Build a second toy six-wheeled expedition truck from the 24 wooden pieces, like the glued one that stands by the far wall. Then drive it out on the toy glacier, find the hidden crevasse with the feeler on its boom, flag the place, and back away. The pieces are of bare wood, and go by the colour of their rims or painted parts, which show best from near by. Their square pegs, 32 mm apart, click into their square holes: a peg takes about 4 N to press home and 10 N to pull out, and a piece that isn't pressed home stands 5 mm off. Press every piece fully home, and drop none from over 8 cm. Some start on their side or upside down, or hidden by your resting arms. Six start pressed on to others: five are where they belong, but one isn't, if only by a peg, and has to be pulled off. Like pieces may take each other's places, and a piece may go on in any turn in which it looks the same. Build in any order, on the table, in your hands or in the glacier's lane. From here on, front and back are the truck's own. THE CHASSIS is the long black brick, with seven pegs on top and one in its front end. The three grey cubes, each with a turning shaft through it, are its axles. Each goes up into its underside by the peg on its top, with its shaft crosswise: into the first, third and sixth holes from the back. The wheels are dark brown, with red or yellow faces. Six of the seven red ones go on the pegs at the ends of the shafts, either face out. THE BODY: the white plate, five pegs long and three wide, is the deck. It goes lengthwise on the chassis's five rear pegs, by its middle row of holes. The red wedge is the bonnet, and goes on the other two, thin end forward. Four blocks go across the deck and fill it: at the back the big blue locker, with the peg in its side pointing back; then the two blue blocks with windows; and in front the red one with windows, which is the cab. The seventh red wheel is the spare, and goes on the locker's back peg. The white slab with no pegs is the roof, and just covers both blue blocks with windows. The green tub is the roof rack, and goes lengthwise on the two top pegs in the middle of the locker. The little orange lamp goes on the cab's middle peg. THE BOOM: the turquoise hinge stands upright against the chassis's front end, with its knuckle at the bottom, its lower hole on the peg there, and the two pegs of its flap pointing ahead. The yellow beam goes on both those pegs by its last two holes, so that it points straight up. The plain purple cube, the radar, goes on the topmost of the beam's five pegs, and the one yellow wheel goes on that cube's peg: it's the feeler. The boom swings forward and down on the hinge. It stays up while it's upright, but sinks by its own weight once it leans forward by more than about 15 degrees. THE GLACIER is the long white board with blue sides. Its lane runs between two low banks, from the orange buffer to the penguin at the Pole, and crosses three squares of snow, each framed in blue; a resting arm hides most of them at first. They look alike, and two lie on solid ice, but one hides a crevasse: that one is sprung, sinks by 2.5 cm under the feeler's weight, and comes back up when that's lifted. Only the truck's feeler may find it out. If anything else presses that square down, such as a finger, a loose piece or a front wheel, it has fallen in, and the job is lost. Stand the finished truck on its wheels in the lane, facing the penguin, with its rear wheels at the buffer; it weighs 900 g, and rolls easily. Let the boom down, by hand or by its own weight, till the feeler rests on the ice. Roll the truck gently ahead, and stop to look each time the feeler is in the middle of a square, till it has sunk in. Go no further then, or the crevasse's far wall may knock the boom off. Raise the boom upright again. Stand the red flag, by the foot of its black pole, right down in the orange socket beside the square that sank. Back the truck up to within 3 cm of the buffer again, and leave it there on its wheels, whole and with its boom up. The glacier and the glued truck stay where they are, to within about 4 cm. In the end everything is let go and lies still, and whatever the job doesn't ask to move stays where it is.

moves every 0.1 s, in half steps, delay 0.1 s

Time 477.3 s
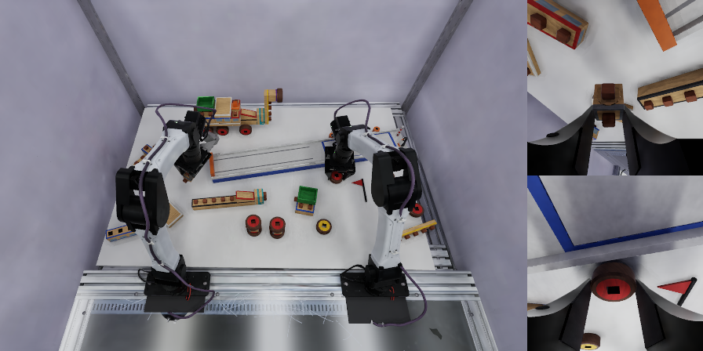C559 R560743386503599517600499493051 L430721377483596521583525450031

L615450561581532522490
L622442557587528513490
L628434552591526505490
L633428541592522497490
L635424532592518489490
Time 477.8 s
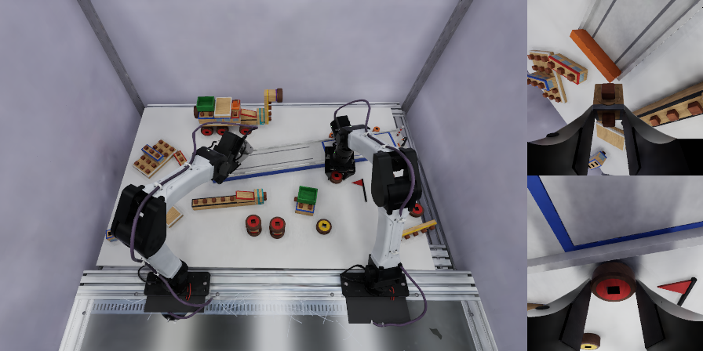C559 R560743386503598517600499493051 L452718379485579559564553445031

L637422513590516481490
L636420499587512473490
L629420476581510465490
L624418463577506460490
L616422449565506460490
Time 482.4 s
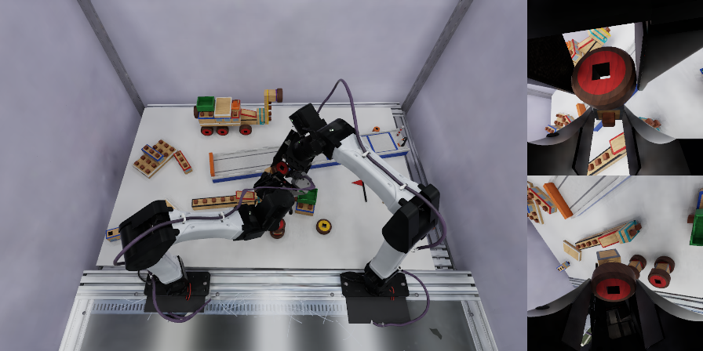C559 R505693364461586532579549463051 L498701364516524596567568472031

R489494498514494502490
R489492498511494502490 L514484502503502490490
R490494497508496501490 L524470502505504484490
R499498496504496499490 L522468503505502484490
R505504494503496498490 L519466506507502482490
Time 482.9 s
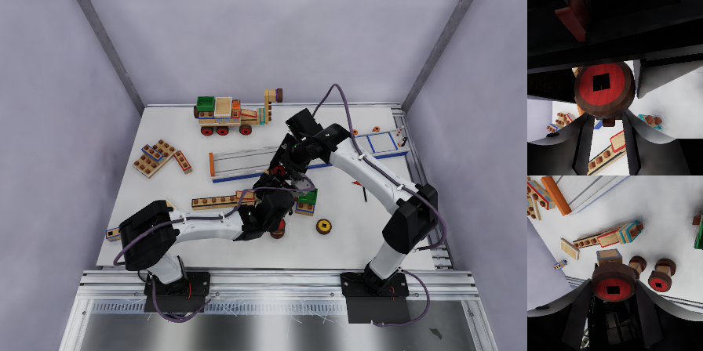C559 R503695363460586532580550466051 L498702363515525595566569471031

R511508492501498494490 L516462505509500481490
R514514489498498491490 L513458508509498481490
R518516487497498490490 L512456509510496480490
R521520485496498488490 L510454510510494480490
R516514495500498490490 L513458508509498481490
R514508505504500492490 L518462504509500481490
R512504513505500494490 L520464503507502482490
R511502519508502494490 L521466502507502482490
R513500520509504496490 L523466501507502482490
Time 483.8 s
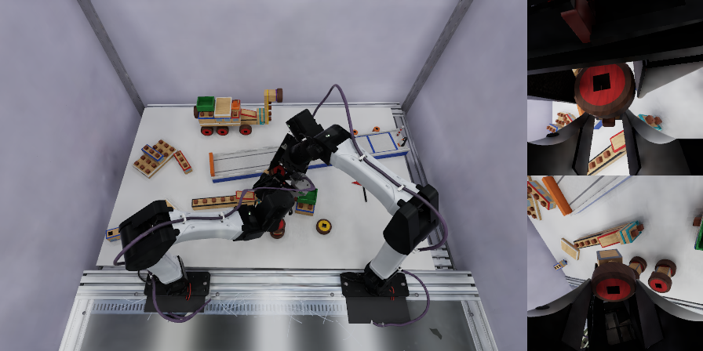C559 R503695363459585533580551467051 L498702363515525595566569471031

R512500523511504494490 L523466501507502482490
R511504522504498505490 L523466501507502482490
R509508516498492514490 L521464502507502482490
R507512510491486524490 L521464502507502482490
R505516506489484528490 L522464503507502482490
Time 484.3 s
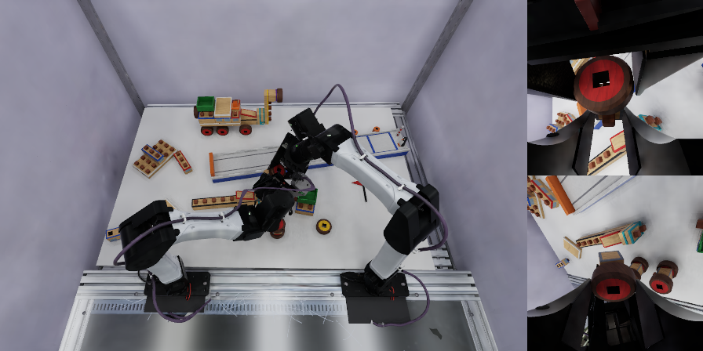C559 R503695364455583531578554468051 L498702363515525596566569471031

R504518505487482530490 L522464503507502482490
R502520503487480530490 L522462503507502482490
R496524501486478528490 L528460504507504480490
R490526497486478528490 L532458503506506478490
R489528496489482518490 L537456503508508477490
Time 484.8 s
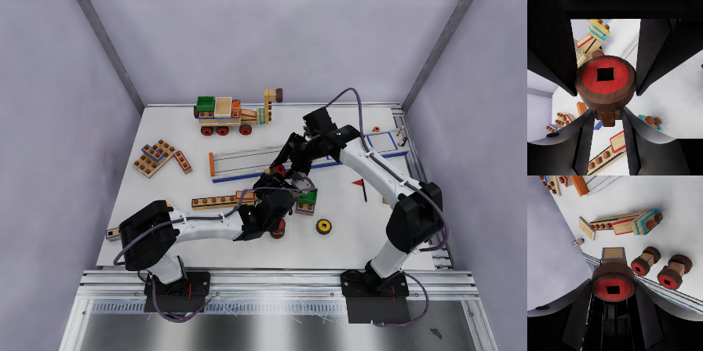C559 R503695365436574520567567469051 L498702364515525596566569471031

R489530496493488510490 L540452500508508474490
R488530494495490504490 L546448501509510471490
R487528492498496491490 L546448501509512471490
R488528491503500480490 L547450500507512472490
R490528490503502480490 L547450500507512472490
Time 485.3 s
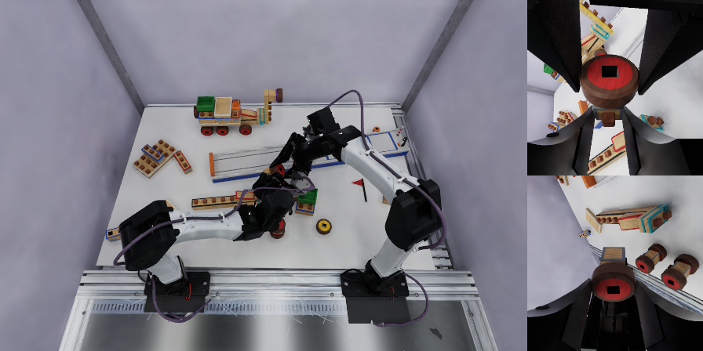C559 R503695365430569516563571470051 L497701364514524596567570473031

R490526490501500482490 L548450501509514471490
R492522489498500487490 L553446501509514468490
R492522489497498490490 L553446501508514467490
R492522489497498490490 L553446501508514467490
R492522489497498490490 L553446501508514467490
R492522489497498490490 L553446501508514467490
R492522489497498490490 L553446501508514467490
R498510494498498494490 L541458502507510475490
R503502498499500498490 L533466501505508479490
R507496500500500500490 L528472501505508484490
R510494500 L524480502502506486490
R510492500 L520486503502506489490
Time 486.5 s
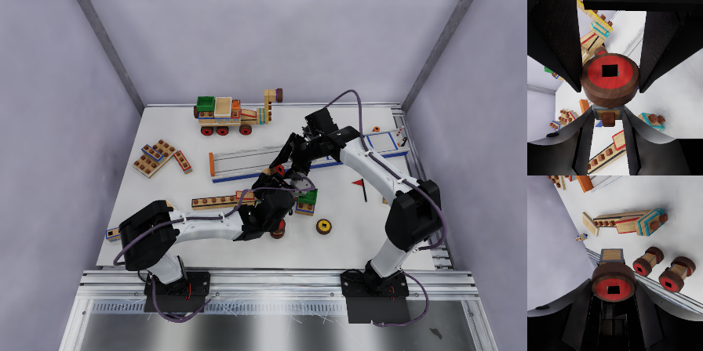C559 R503696365432571518565570470051 L496702364513525596566570473031

R512492499 L517492503501506492490
R512492499498496504490 L517492503500506493490
R513492498494492512490 L517494503500506493490
R513492498491488519490 L515494504501504494490
R511494494489484523490 L512496503499504496490
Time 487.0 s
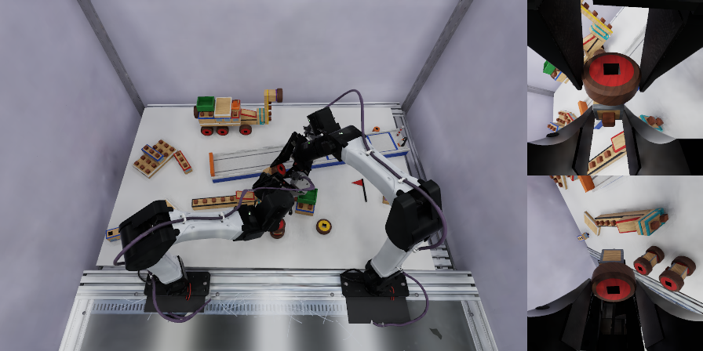C559 R504695366430570517564571470051 L498701364515524596567569473031

R509498496486482525490 L508500501
R506500495487482527490 L506504501
R505498496487482527490 L503504500
R506498498490482527490 L501504502
R505498496494486519490 L498506501
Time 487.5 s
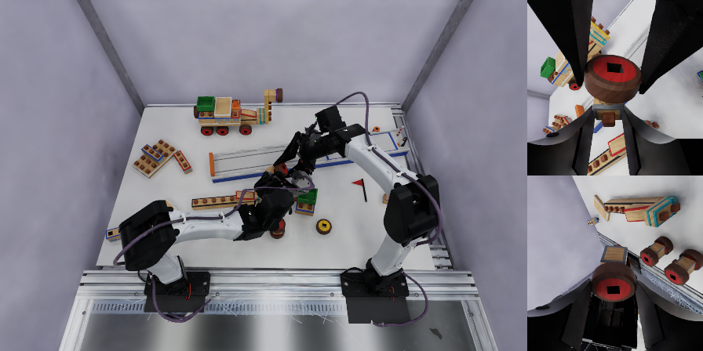C559 R505694366420560507555577468051 L499700364517523596569567472031

R503498498498490514490 L497506500
R503498498500494507490 L497506500
R503498498501496504490 L497506500
R503498498501496504490 L497506500
L497506500
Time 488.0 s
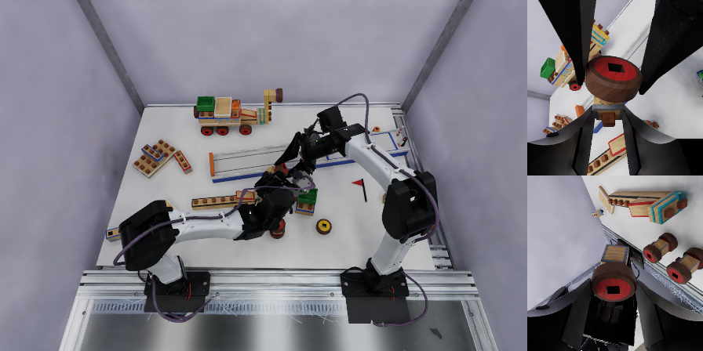C559 R505694366417556503552579469051 L500700364517524596568567471031

L497506500
L496506501
L496508501
L496508501
L496506501
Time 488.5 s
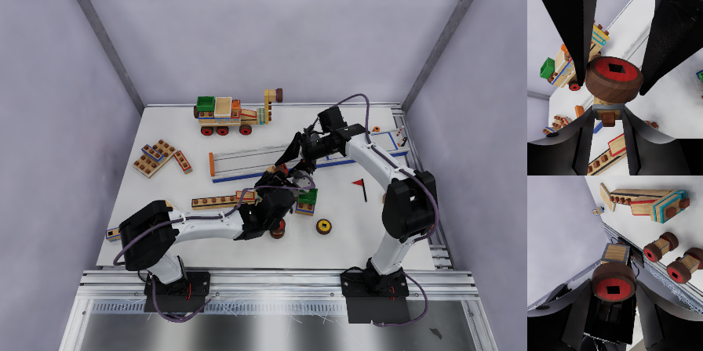C559 R506694365416554502551580470051 L500700364518524596568567471031

L496506501
L496506501
L497506500
L497506500
L497506500
L497506500
L497504500
L497506500
L497504500
L497504500
L499504498
L497504500
L497504500
L497504500
R501500502499502498490 L497504500
R501500502500506497490 L499504498
R500508503501506494490 L507492500502502496490
R498514504500504493490 L516482498504504489490
R494504505504502495490 L519484499504506489490
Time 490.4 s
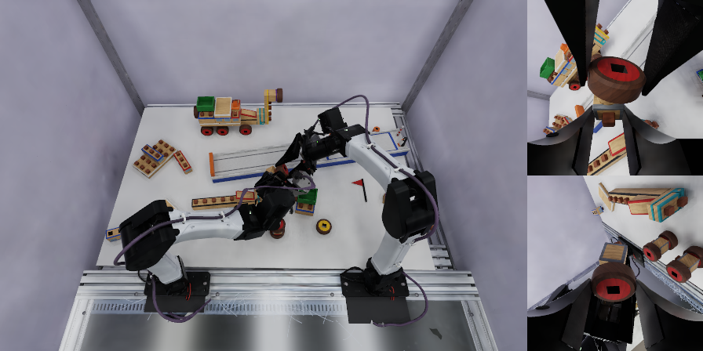C559 R506695365416555501552579468051 L500700364517524595568567471031

R490496507505502496490 L520486497503506490490
R490492507506502498490 L524490495503508490490
R489488508507502500490 L525492494501510492490
R488484507508500501490 L527494493500512493490
R486482508510500503490 L527496493500512493490
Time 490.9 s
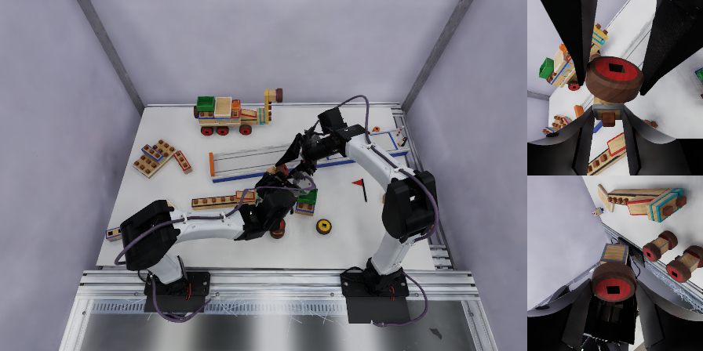C559 R506695365417555502552579467051 L500701364518524595568567470031

R488486501508498501490 L522490496501510492490
R488488494506498501490 L517486500503506490490
R487490490503498500490 L514484502503504490490
R488492484 L512482503504504489490
R487490482501496502490 L512482503504504489490
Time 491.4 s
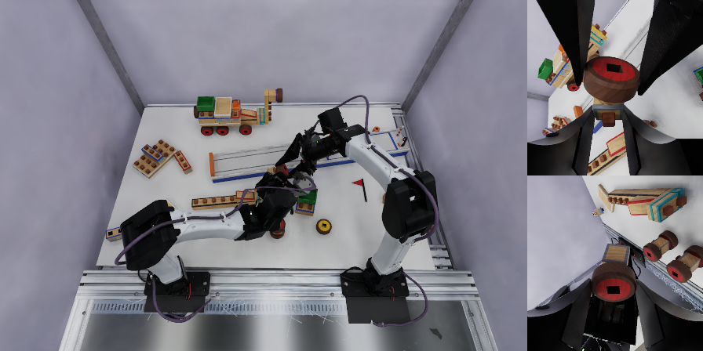C559 R506695365417555502551579466051 L500701364518525595567567470031

R487490480 L512482503504504489490
R487488482508500491490 L515478504503504488490
R485488484513504480490 L517478503503504488490
R484490485519510471490 L517476503503504488490
R483490487519512466490 L518476501505504486490
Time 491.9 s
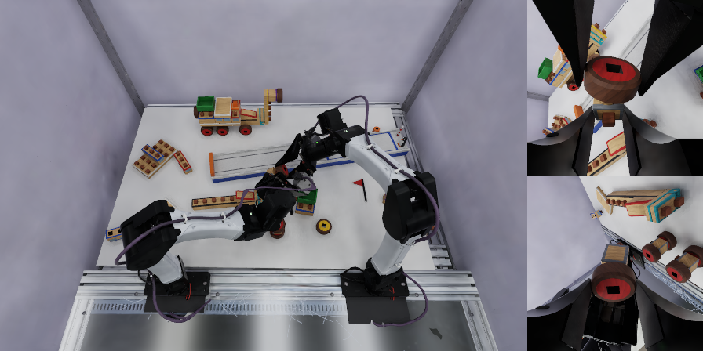C559 R506696365419558504554577466051 L500701363518525595567568470031

R482492489520514463490 L520474500505506486490
R484492492519516461490 L523472501505506484490
R485500494519518459490 L526464501506506481490
R489502496517518460490 L531456502508508477490
R489502496515514469490 L534454502508508477490
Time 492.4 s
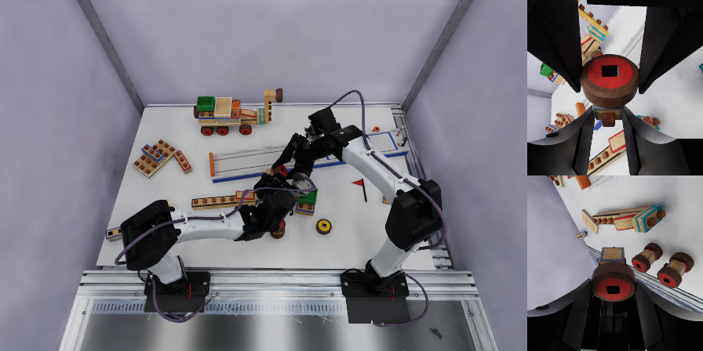C559 R504696365433573517566568468051 L498702363516525595566569471031

R492506496509508478490 L538448501509510471490
R492510496504504485490 L543442501510512470490
R489510496502502489490 L546436501511512467490
R488510494503500490490 L546436501511512467490
R489510496497496500490 L546436501511512467490
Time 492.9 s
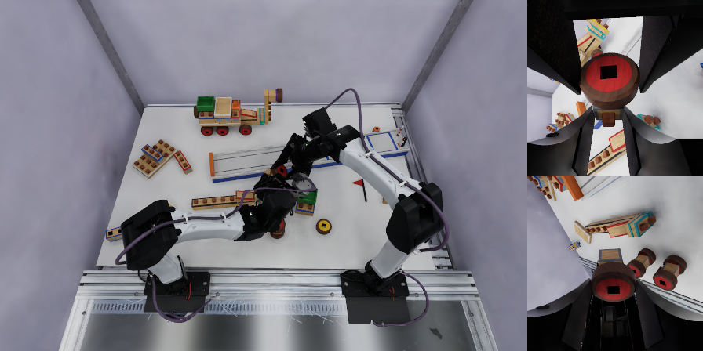C559 R504696365441577522570563468051 L498703363515526595566570471031

R490512497494492509490 L546436501511512467490
R490512497496492508490 L546436501511512467490
R490514497495492506490 L546438501511512467490
R488516497500494503490 L540440500509510471490
R485518496500494500490 L537444500510510473490
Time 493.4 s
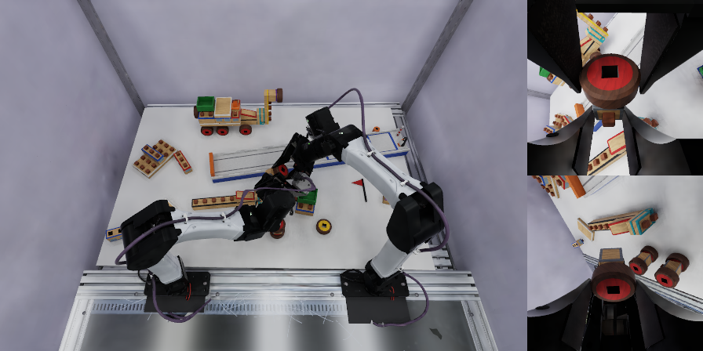C559 R505696365438576520568565466051 L499702364517524596567568471031

R485520496502494499490 L536444501508510474490
R485518496502494499490 L536444501508510474490
R485520496502494499490 L536444501508510474490
R485520496502494499490 L536444501508510474490
R490512497502496499490 L526458501506506481490
R496506498 L518468501505504486490
R500502500500498500490 L511476502503504490490
R503498500 L507484502502502493490
R503496500502500499490 L501488502502500499490
R501496502 L497490502
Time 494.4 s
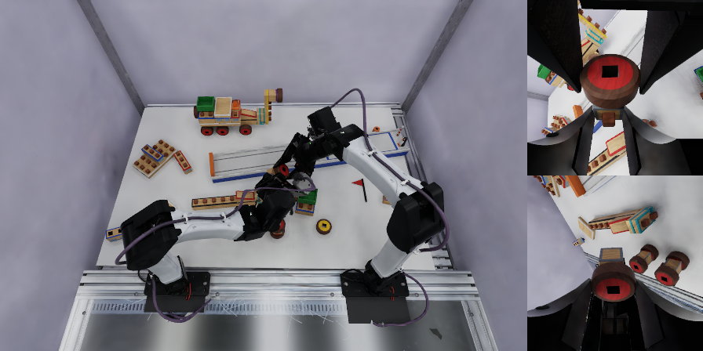C559 R506695365437575519567565465051 L500702363518525595568567470031

R501492502 L494490502
R504490502 L494490502
R504488499511504504490 L494490502
R502486499517508510490 L492490503
R499486496524510515490 L492490503
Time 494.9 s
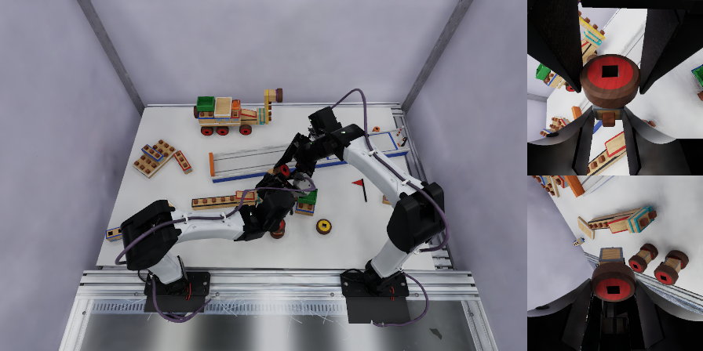C559 R507696364437575519567565464051 L501702363520525595567567468031

R499482498529514519490 L491490504
R493476508533516521490 L490490503503494500490
R491472512535518521490 L490492503
R489470516535518521490 L490494503
R486470515537518523490 L490496503
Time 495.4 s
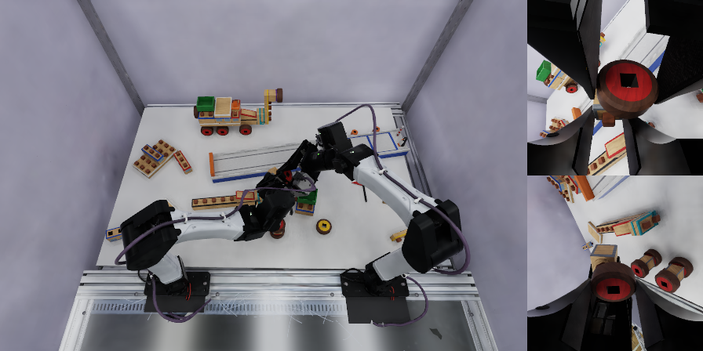C559 R509697362432566532558575467051 L501701363520524595568567469031

R485468514530512517490 L491500502
R484468512524508512490 L494504502
R484468512516504508490 L496506501
R486472511515502506490 L497508500
R488474507514502505490 L497510500
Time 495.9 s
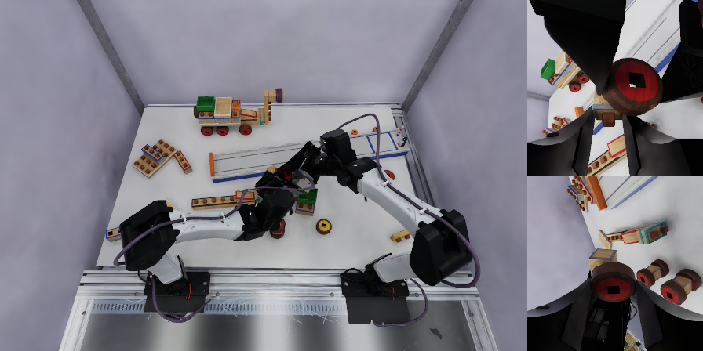C559 R509696363431559541551581470051 L500699364518522596569566472031

R488474507514502505490 L499512498
R490476507512502503490 L500512500
R494482505510502503490 L502512499
R498488504506502501490 L502512499
R502494503 L500510497
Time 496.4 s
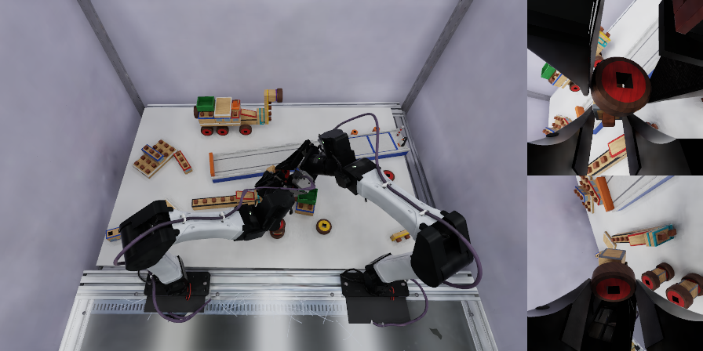C559 R507694363430556544549583474051 L500699364518522596569567472031

R504498502 L500510497
L499510498
L497508500
L497508500
L497508500
L497508500
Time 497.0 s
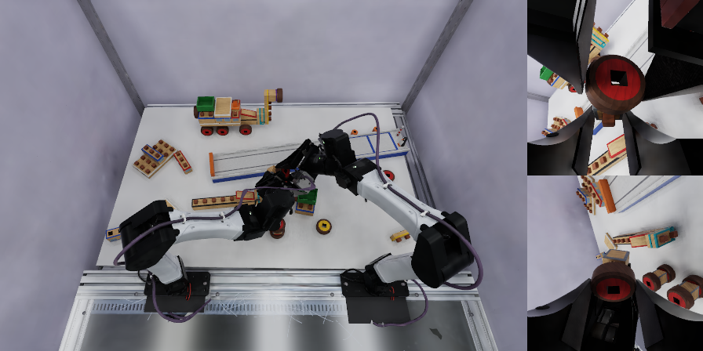C559 R507693364430555546549583475051 L500699364519523596569566471031

L497508500
L499506498
L499506498
L499506498
L497506500
L498504501
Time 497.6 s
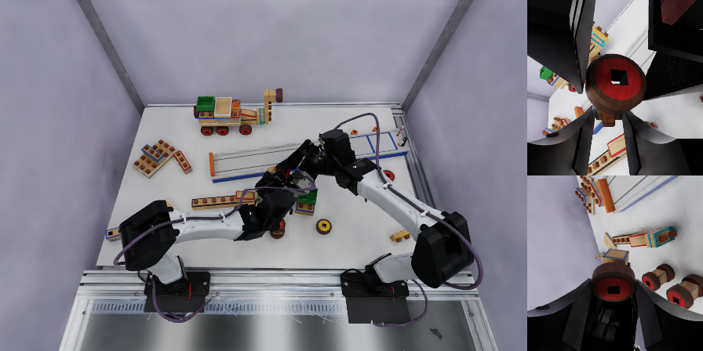C559 R507693363430556545549583474051 L500700364518523596568567471031

L497504500
L499504498
R498496501 L499504498
R497496500503502500490 L500504500
R496496501504506499490 L498504501
R496506498500504497490 L507494500502502496490
R494518492496502495490 L519482499503506490490
R490514493498500497490 L520486497501506492490
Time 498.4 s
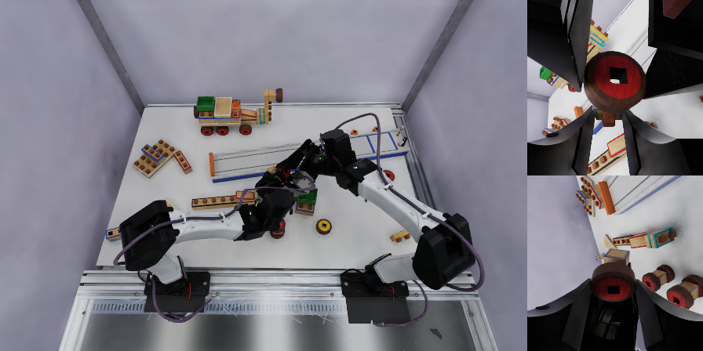C559 R507693363431556547550583474051 L500700364518523596569567471031

R486508495499498498490 L520488497501508492490
R486500498501498502490 L520492497500508493490
R486494501502498503490 L522494496500508493490
R485490504504498505490 L522496493498510494490
R484484505505498506490 L524498492499510496490
R490492510505500504490 L521494495501508494490
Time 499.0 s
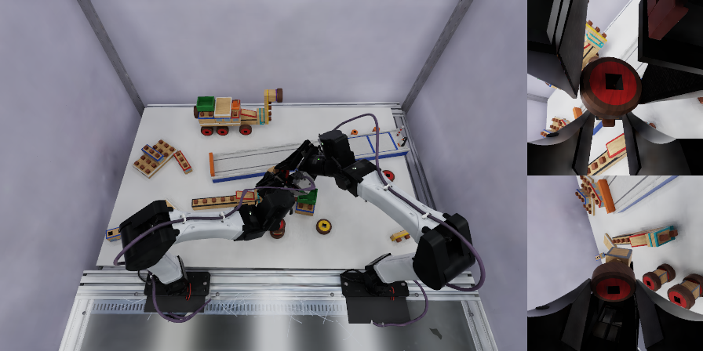C559 R506693363431556546550583475051 L501700363520524595568566469031

R495500516503502500490 L518490494502506493490
R497502520504504499490 L516488495502506493490
R501504524503506498490 L516486495502504493490
R502504526504508499490 L516486495502506493490
R502502526504508499490 L518486494502506493490
R494504522497498492490 L518486494502506493490
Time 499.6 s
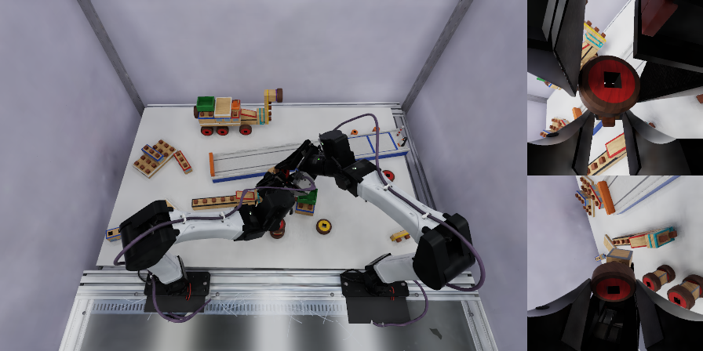C559 R507693363432556547550583474051 L501700363520524595568566469031

R490504520488490487490 L516486495501506492490
R487506517481482481490 L518484497503506490490
R490518510475476476490 L518482497503506490490
R492532496470472473490 L518482497503506490490
R493536490467470472490 L518482497503506490490
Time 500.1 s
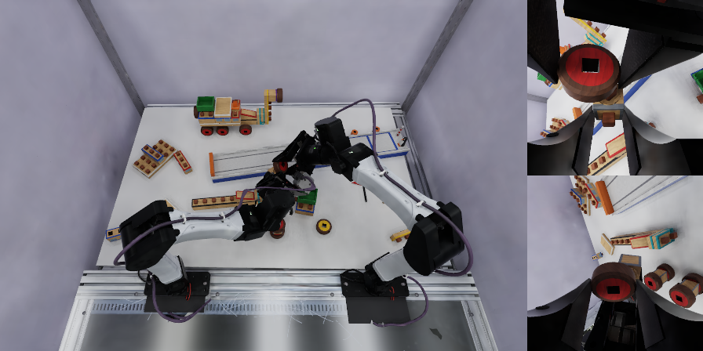C559 R505690367434563540557577473051 L501700363520524595568566469031

R492542486465470473490 L519476499503504488490
R493548480464470475490 L520468500505504484490
R495548479470476480490 L521468502505504484490
R497548480476484485490 L523464501507504482490
R499550478482490489490 L526458501507506480490
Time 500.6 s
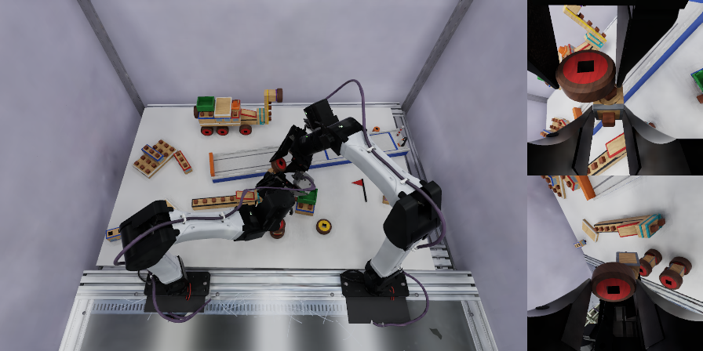C559 R504690367438575522570566472051 L501700363520524595568566469031

R499552478482492489490 L528452501508506477490
R497552480480492490490 L527452503508506477490
R498554477486498495490 L527452503508506477490
R499554476492504503490 L527452503508506477490
R499554476492504503490 L527452503508506477490
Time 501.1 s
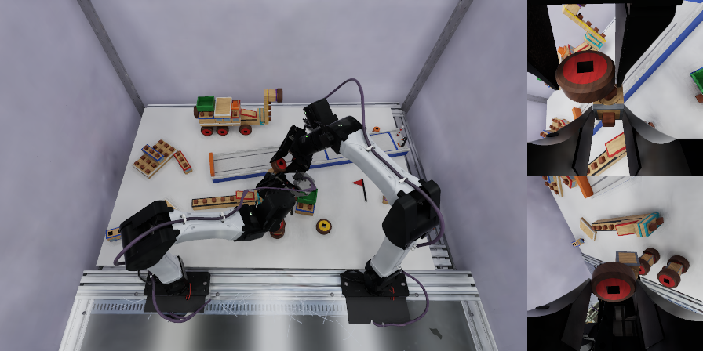C559 R504691367438575522570566472051 L501700363520524595568567469031

R499550478490504500490 L528448504510504473490
R494546485486500495490 L525446507510502473490
R492548486485498494490 L523448508511502474490
R492550486485498494490 L523448508509502476490
R492548486485498494490 L523448508509502476490
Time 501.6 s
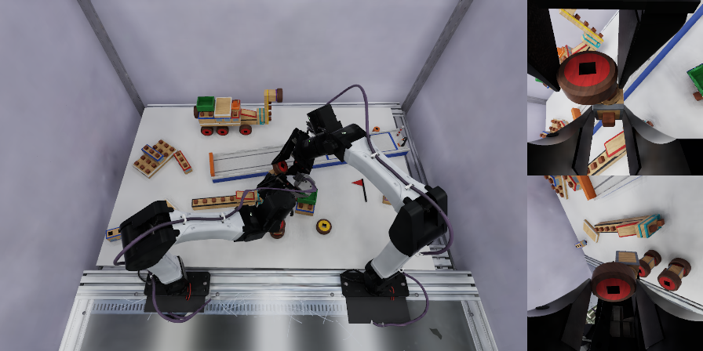C559 R505691366437573526568568472051 L502701362521525595567567467031

R492548486485498494490 L523448508509502476490
R492550486485498494490 L523448508509502476490
R497534490489498496490 L512462509509500481490
R500522493493500498490 L504472509506498488490
R502512496496500498490 L497482510504496492490
R503506498 L492490509505494496490
R503504498499500498490 L486496508503494500490
R504502499 L484502509502492503490
R506500498 L483504507501494504490
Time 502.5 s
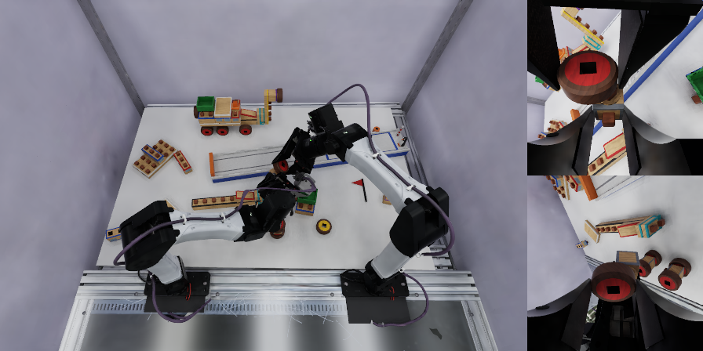C559 R505690366437573527567569473051 L502700363522523595569565468031

R508500497 L483504507501494504490
R506504498490494493490 L483506507499494506490
R504506495483488487490 L482506506500494507490
R502512496476482485490 L480508507499494508490
R502528496469478481490 L476514505498492511490
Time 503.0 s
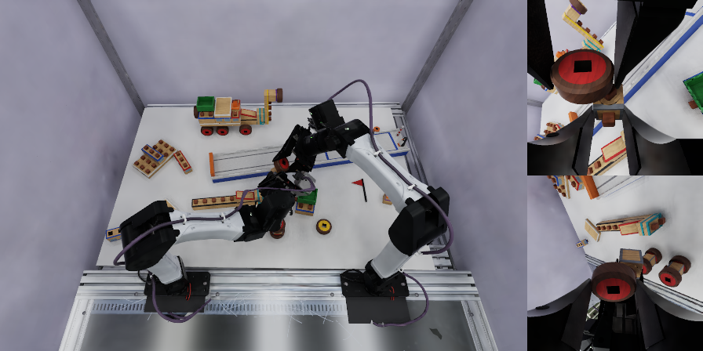C559 R505687367437574525569568473051 L503698363523521595571563468031

R505538486465476479490 L476516505498492514490
R509536481462476479490 L480514503498494514490
R509532476462476479490 L480514503497494512490
R511528474463478480490 L484512502498496511490
R510526473468482484490 L487510502499496508490
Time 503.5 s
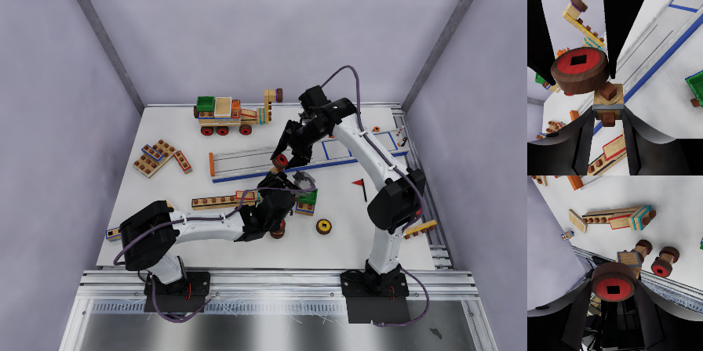C559 R504689369444582509578556474051 L502699363522522595569565469031

R512526469474488489490 L490506503
R510522470480492493490 L494504502
R506516478483494497490 L497504500
R503514483487494500490
R500514487487496500490
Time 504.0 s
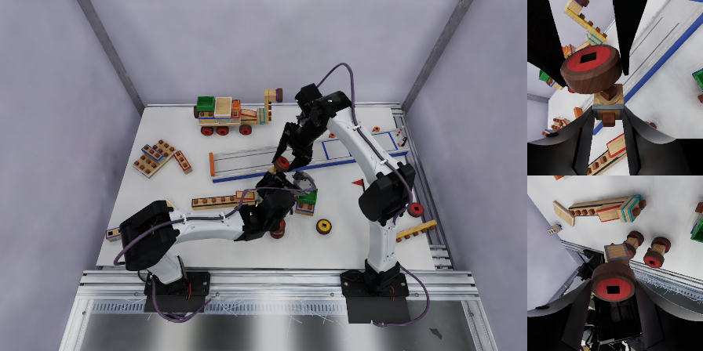C559 R506690367448586499583550473051 L501700363519523595568567470031

R500512490490498500490
R499512496492498499490
R499506498
hold
hold
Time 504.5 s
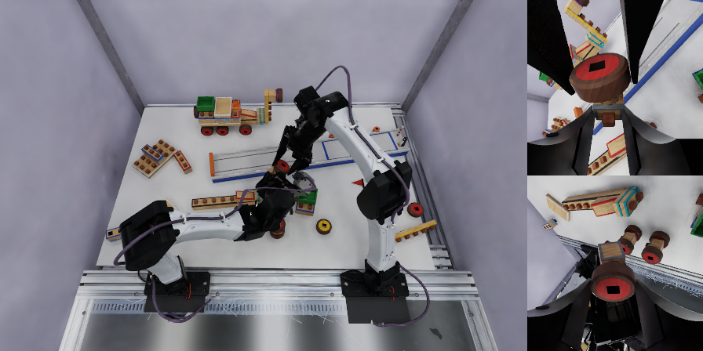C559 R506692365449586494583548472051 L501700363519523595568567470031

R501496502
R500496503
R500496503
R501496502
hold
hold
